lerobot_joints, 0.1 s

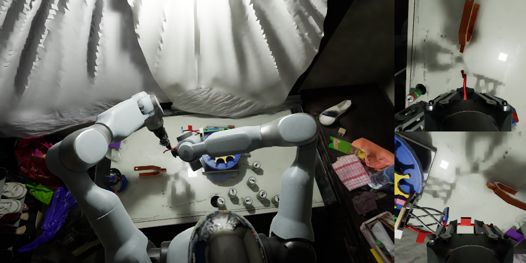R joints -132 -81 96 105 -17 13 -53, 452 110 217, 38 23 -90, -43 90 5, 35. L joints -64 -68 130 -86 92 -24 -58, 465 145 209, -20 -24 -95, 94 23 -25, 6. Camera 14 46 1230, 46 -3 -89, -8 -100 0
{"right_j1.pos": -132.2, "right_j2.pos": -81.3, "right_j3.pos": 96.5, "right_j4.pos": 105.2, "right_j5.pos": -17.1, "right_j6.pos": 13.0, "right_j7.pos": -52.5, "right_grip.pos": 34, "left_j1.pos": -64.0, "left_j2.pos": -68.5, "left_j3.pos": 130.5, "left_j4.pos": -86.1, "left_j5.pos": 92.0, "left_j6.pos": -24.4, "left_j7.pos": -58.0, "left_grip.pos": 6}

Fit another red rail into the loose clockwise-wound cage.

{"right_j1.pos": -132.9, "right_j2.pos": -81.3, "right_j3.pos": 96.6, "right_j4.pos": 104.7, "right_j5.pos": -17.5, "right_j6.pos": 13.1, "right_j7.pos": -52.6, "right_grip.pos": 35, "left_j1.pos": -64.0, "left_j2.pos": -68.5, "left_j3.pos": 130.5, "left_j4.pos": -86.1, "left_j5.pos": 92.0, "left_j6.pos": -24.4, "left_j7.pos": -58.0, "left_grip.pos": 0}
